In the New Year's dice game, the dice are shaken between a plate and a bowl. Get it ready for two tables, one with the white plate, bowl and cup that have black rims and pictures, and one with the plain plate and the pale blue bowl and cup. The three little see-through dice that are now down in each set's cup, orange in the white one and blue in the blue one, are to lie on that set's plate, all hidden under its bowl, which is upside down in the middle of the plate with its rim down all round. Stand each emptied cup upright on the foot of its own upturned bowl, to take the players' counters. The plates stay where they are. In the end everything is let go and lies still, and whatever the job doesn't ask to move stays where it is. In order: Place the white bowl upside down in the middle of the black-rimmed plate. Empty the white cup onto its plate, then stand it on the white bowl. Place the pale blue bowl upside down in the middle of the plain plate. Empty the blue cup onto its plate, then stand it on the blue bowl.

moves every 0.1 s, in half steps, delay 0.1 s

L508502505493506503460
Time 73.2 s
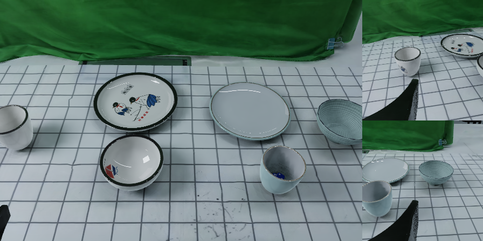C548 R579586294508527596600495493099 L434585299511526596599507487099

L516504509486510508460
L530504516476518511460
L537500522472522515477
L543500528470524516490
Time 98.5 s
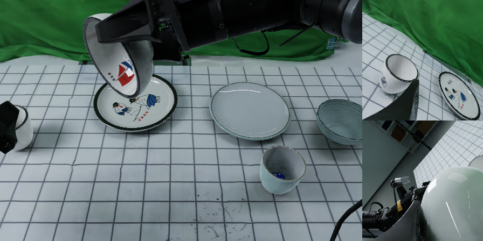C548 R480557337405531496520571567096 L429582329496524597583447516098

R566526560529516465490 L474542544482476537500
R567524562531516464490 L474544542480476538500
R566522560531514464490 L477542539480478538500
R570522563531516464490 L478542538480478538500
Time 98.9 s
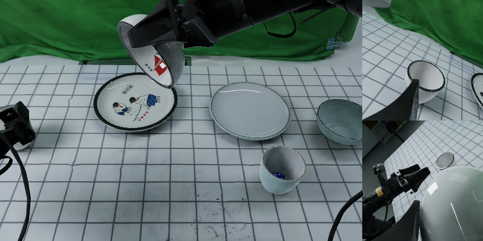C548 R489560345412548506535554577096 L424589336478531592590469531098

R570520563530516467490 L483540534481478535500
R566518560528514468490 L486536529484480532500
R553512548523512476490 L488526520488484524500
R545510543520510479490 L492520512491488516500
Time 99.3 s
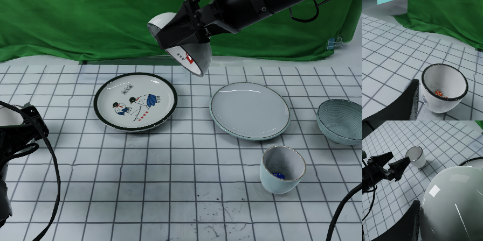C548 R499563353422560518546535581096 L422595342462534586590490543098

R541510538519510482490 L497516508492492512500
R538506537517510483490 L498516507493492509500
R535506536515510483490 L498516505494494507500
R529502531513508489490 L500514504496496506500
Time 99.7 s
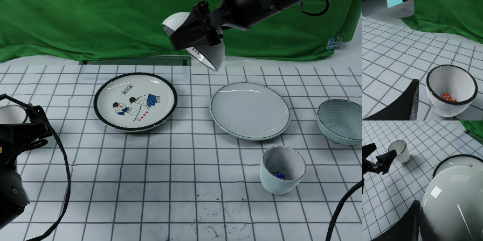C548 R504564356428565525550524583096 L421596344456534583588499547098

R526502528511508489490 L501510502
R526504528511508489490 L503508501
R526506528511508489490 L502506499
R526506528511508489490 L502508499
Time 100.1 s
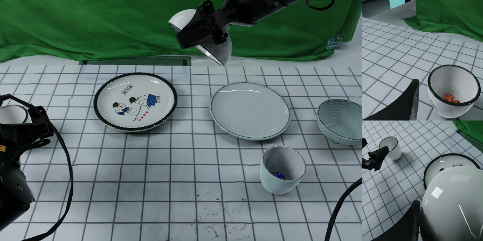C548 R506564358431567528552518583096 L420597344454533582588501548098

R525504527510508492490 L502508499
R520504524509508495490 L502506499
R517502521507506495490
R514502518505506496490
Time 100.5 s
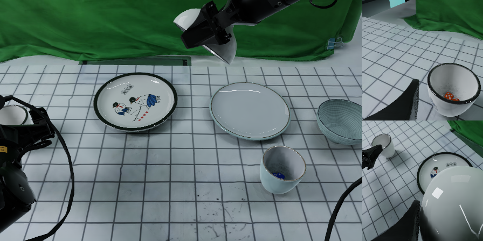C548 R508565360433568531553515583096 L421598344454534582588502548098

R513502516505506496490
R512504515503506497490
R512504515503506497490
R511504513504506499490
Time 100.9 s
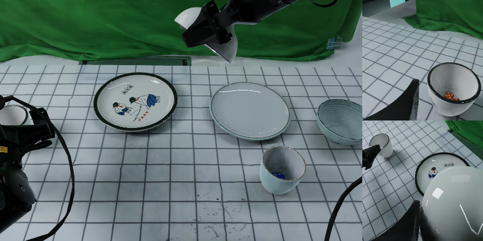C548 R508565361434568532554513583096 L421598344454534582588502548098

R508504510
R504504505
R502504499
R501504497
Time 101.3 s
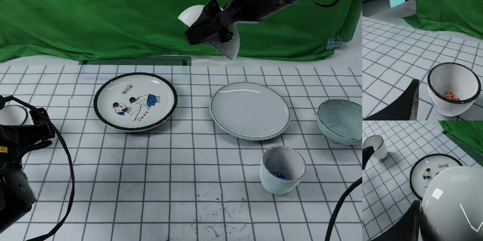C548 R509565363435568535556511582096 L421598344454534582588502548098

hold
hold
hold
hold
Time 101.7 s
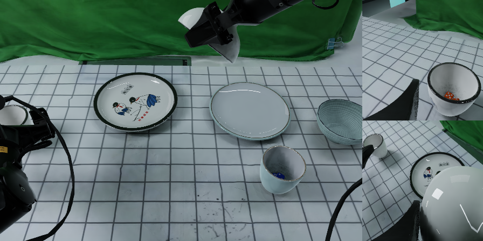C548 R510566362435568534556512582096 L421598344454534582588502548098

hold
L491518514
L483536528
L478546537
L478546538502500499500
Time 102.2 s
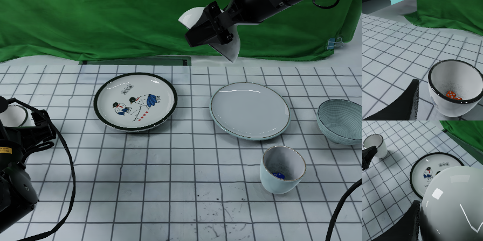C548 R510565362435568534556512582096 L419602347453535581587502549098

L482538537
L484532532
L484528530
L485526527
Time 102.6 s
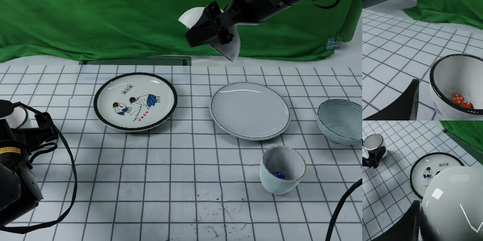C548 R510565362435568534556512582096 L416609352453535581587501550098

L488516520
L494506511
L498500505500500500460
L497498503500500500460
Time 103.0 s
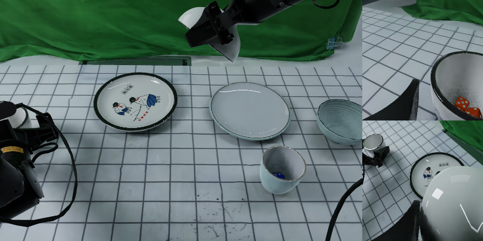C548 R510565362435568534556512582096 L415612355453535581587501549091

L496498501501500502460
L496500501499500503460
L498500501500500500460
L498500501500500500460
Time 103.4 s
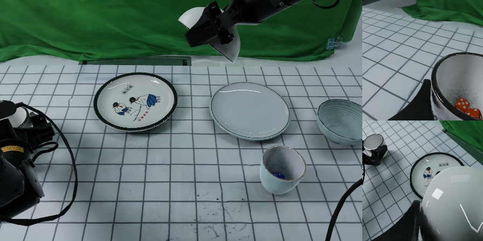C548 R510565362435568534556512582096 L415612355453534582587501549076

L499476503499502498490
L502454506499504496490
L514448518497508482490
L524448529499510470490
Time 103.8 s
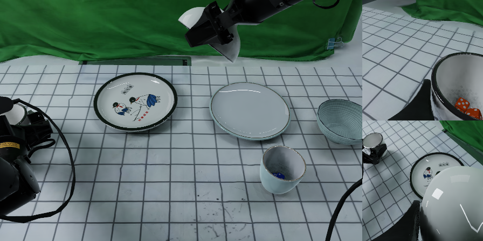C548 R510565362435568534556512582096 L415610355455537581587500549076

L532460537499512460490
L539470539499516458490
L543478539495516455490
L546480540495514455490
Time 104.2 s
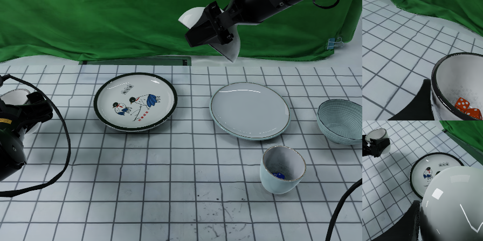C548 R510565362435568534556512582096 L419606361468547582588483544076

L546480540493512454490
L548478539493512454490
L549476537491510454490
L553474537489508455490
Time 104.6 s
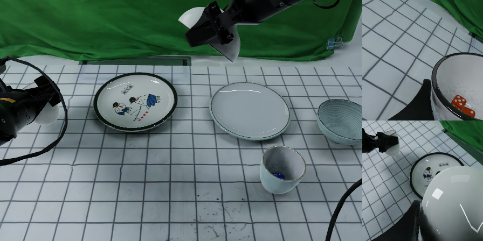C548 R510565362435568534556512582096 L426606367486559580583463541076

L557474536487506456490
L559478535483502457490
L562484532478500459490
L565486530474498461490
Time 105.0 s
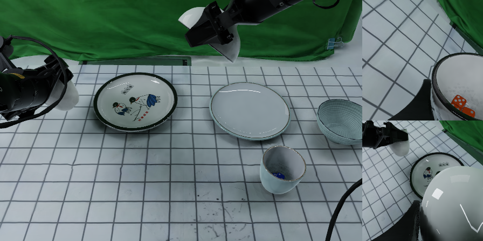C548 R510565362435568534556512582096 L435604373503566575573447543076

L571486528472494461490
L575486527471490464490
L583490521468488467490
L588492517467486470490
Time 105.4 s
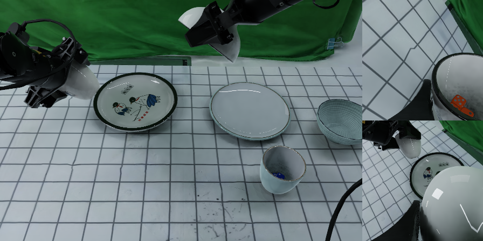C548 R510565362435568534556512582096 L444603379514575564559441556076

L591494512466482473490
L592496509465480475490
L592498505466476479490
L592498500464476480490
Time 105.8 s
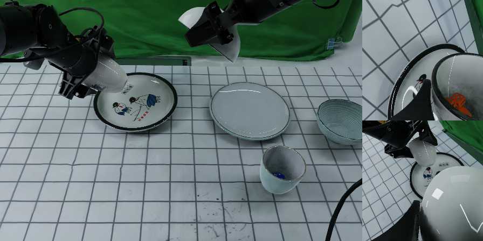C548 R510565362435568534556512582096 L458605382519584551544446572076

L593500496465474481490
L585502493467476483490
L564500488476482488490
L553500488481484490490
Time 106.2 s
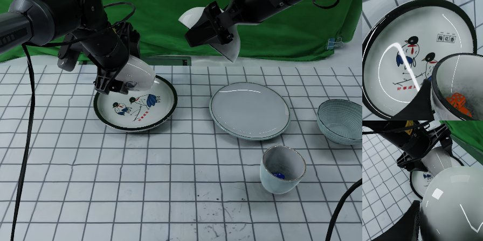C548 R510565362435568534556512582096 L471607383521590538527457586076

L547498488484486493490
L545496489486488492490
L540494487487490494490
L532492488492494495490
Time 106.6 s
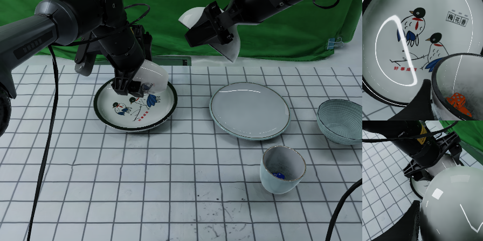C548 R510565362435568534556512582096 L478609382522592532518464592076

L527492487492494497490
L525490488494494496490
L527492487492494497490
L527492487492496497490
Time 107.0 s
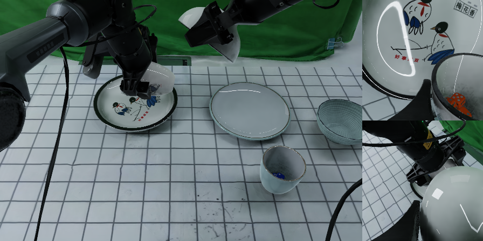C548 R510565362435568534556512582096 L481610382522593529514468594076

L527492487492496497490
L523490487494498496490
L517488489
L513486490
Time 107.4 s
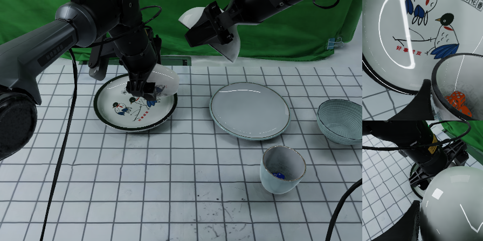C548 R510565362435568534556512582096 L483611381522594527511471595076

L513486490
L513486490
L513486490
L512488491
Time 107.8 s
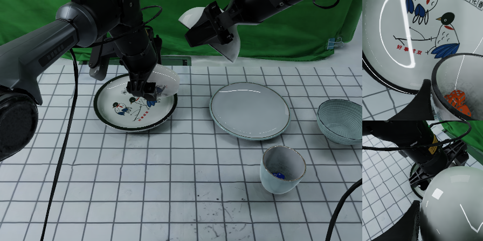C548 R510565362435568534556512582096 L483611381522594526511471595076

L509490495
L505492496
L502492499
L500492500
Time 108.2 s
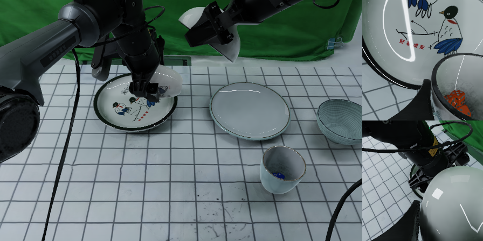C548 R510565362435568534556512582096 L484611380523594525511472595076

L500492500
L500494500
L500496500
hold
hold
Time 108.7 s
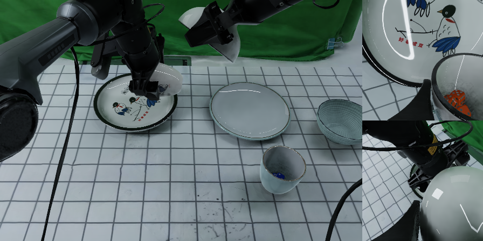C548 R510565362435568534556512582096 L485609380523594526511471595076

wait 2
L498506501501500491490
L498508501499500481490
L494514507498500468490
L487516511500498461490
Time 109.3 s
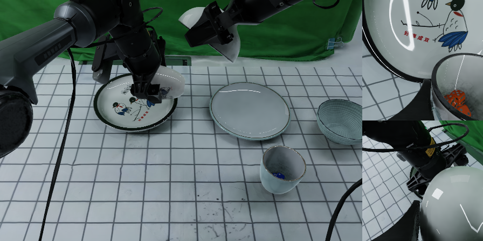C548 R510565362435568534556512582096 L486610378529593524509473596076

L482516515502498461490
L484514515503498464490
L490508513503500469490
L491504510504500473490
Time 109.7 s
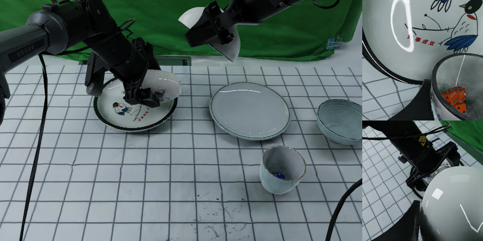C548 R510565362435568534556512582096 L485614379547585523502474596076

L493500509504500477490
L490498508504500481490
L490500508502500484490
L490500508503500486490
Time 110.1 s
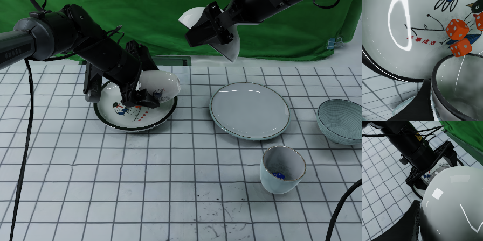C548 R510565362435568534556512582096 L485614379558578523498473596076

L490502506501498487490
L490504506501498487490
L490504506501498487490
L490502506501500487490
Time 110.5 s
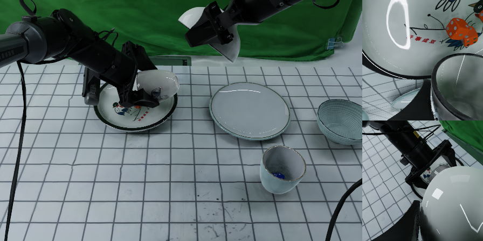C548 R510565362435568534556512582096 L484614379564573523496474596076

L490502506501500487490
L491504504499500487490
L490508502499500487490
L491512499497500486490
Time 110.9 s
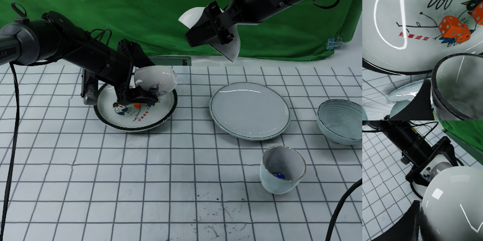C548 R510565362435568534556512582096 L484612381569568525493472596076

L492514497496502484490
L492514497496502480490
L492516495496504480490
L492518495494504479490
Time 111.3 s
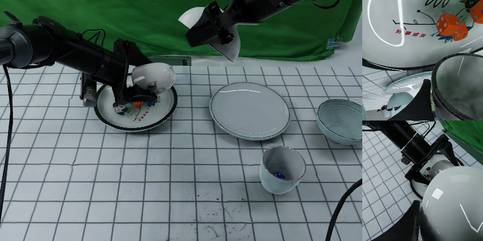C548 R510565362435568534556512582096 L483611381574562526490472596076

L492512495494504479490
L492504495495502476490
L489496494495502470490
L487488494495504465490
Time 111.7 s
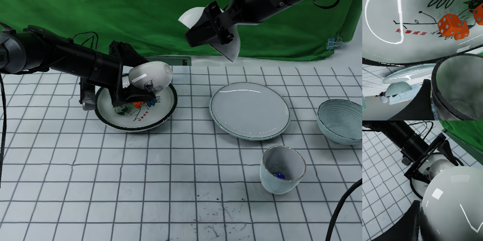C548 R510565362435568534556512582096 L482610381581553525487475596076

L485486495495504465490
L487488494497504469490
L492496495496504480490
L495506493498502488490
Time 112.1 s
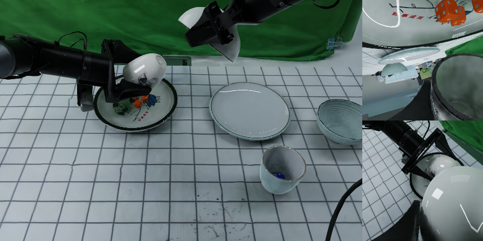C548 R510565362435568534556512582096 L481606381589540524483478596076

L498512494497502493490
L498512494496502495490
L498512494496502495490
L498512494496502495490
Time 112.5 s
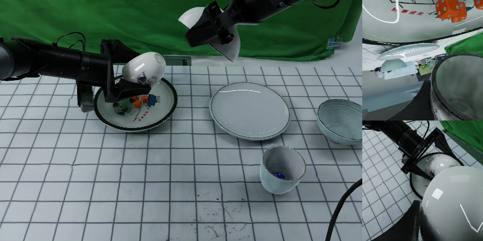C548 R510565362435568534556512582096 L481606381590537524483479596076

L498510494
L497506497
hold
hold
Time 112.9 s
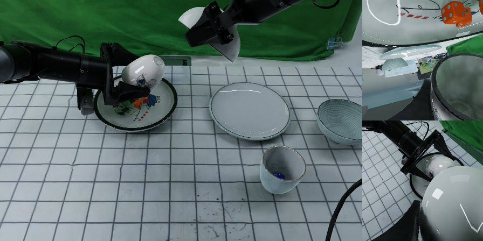C548 R510565362435568534556512582096 L481607380590536523483481597076

hold
hold
L504494500509502507490
L508488499518502512490
L514484499530502521490
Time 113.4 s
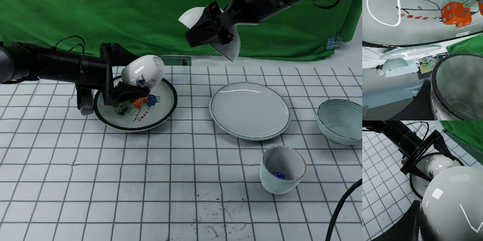C548 R510565362435568534556512582096 L480607380590536523484479596076

L519476499538502526490
L524476495542504531490
L523480493543506533490
L521486492542506535490
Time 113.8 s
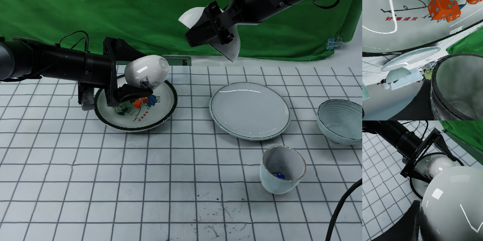C548 R510565362435568534556512582096 L483605380586542528489461591076

L518492491542504535490
L515494488541504538490
L514494486541504538490
L511492485539504539490
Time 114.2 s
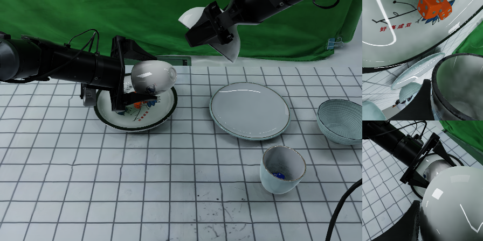C548 R510565362435568534556512582096 L485605378579551535501443582076

L510492481539504539490
L507492480537504539490
L507492478538504541490
L504490477536504542490
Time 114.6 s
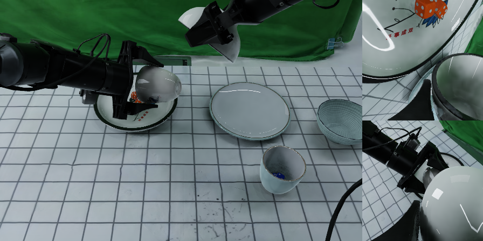C548 R510565362435568534556512582096 L487606373570559541517430570076

L503488475536504542490
L501486474535502540490
L500486472536502542490
L497484471534502543490
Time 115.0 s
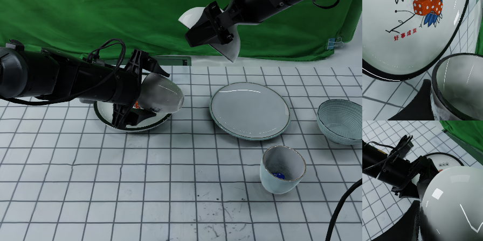C548 R510565362435568534556512582096 L488606368558565549535426557076

L495484472534502543490
R488512507503496492490 L493482471532502543490
R476526516508494486490 L492480469532502543490
R459542527515490477490 L490478468530502544490
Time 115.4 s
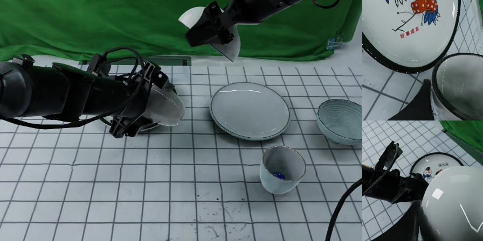C548 R509565363436569535556510583096 L488605362546568557553428544076

R447560534517486472490 L490476468531504546490
R444570537519486467490 L490474468531504546490
R444572539523486465490 L489472466531504548490
R445570541525486465490 L489472466529502547490
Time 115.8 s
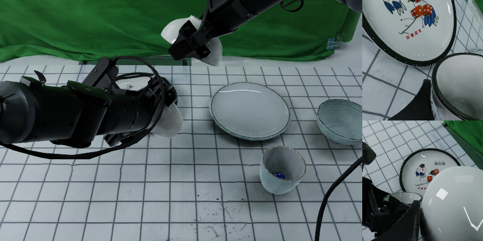C548 R502574367444574537549494587096 L488604355532569565571437532076

R445568541526486466490 L486470465529502547490
R448564537524486469490 L484468465529502547490
R449562535524488469490 L484466463528502545490
R458550529522490474490 L484462463527502547490
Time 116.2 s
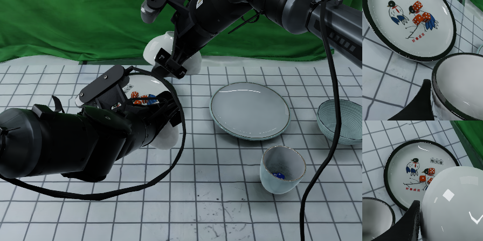C548 R493585372454579541537475589096 L487602348518567572585453522076

R467540526520492479490 L484460463527502547490
R479524517513496489490 L481460462527502547490
R490510513509498495490 L480462465526502544490
R495500510506500498490 L482466477521500533490
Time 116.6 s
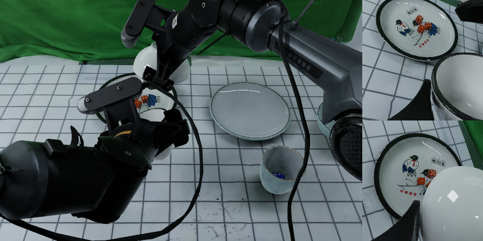C548 R488592375460580545529465589096 L486599340505562578595473515076

R497498508 L486466482519500527490
R497500508 L487466484518500525490
R498502507 L488466485518500523490
R498502505 L489468487517500521490
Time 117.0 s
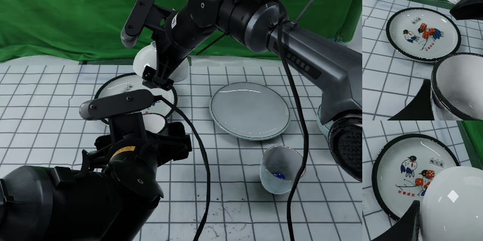C548 R487591375460579546529463588096 L485597336498557582598487511076

L489470494515500516490
L491470493514500514490
L490470491515500516490
L489470489515500518490
